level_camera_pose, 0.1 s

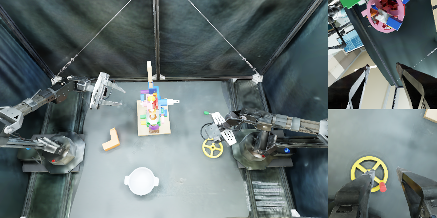R 228 914 287, -42 90 -13, -43 -7 90, 33. L -161 735 396, 96 5 -28, 27 -41 87, 42. Camera 1043, 1 90 43, 100 -2 0
R557729322458590487457493590033 L460684349596505472527459587042

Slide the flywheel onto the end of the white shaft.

R563733316477597493452495588028 L459680349596510473528442576043
